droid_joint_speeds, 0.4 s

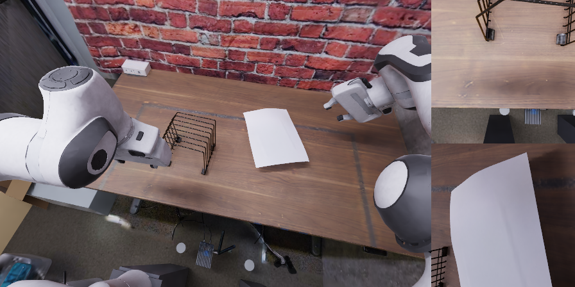R joints -9 36 -9 -83 41 99 9, 669 -325 239, -5 62 -79, 7 -78 -62, 78. L joints 0 -39 0 -158 -1 119 45, 330 248 311, 0 -2 -100, 1 -100 2, 78. Camera 146 4 791, 50 9 -86, 19 -98 0

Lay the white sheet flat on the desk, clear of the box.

[-0.05, 0.13, 0.03, 0.20, 0.03, -0.09, 0.03, 0.00, 0.00, 0.00, 0.00, 0.00, 0.00, 0.00, 0.00, 0.00]
